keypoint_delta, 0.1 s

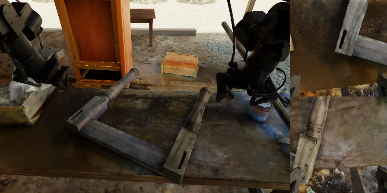R 260 325 388, 0 97 23, 99 4 -14, 90. L -290 319 450, 6 94 34, 98 0 -18, 90. Camera 555, 0 63 78, 100 0 0

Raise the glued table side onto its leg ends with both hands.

R475516518503502498499504475 L518515538501502492504500503
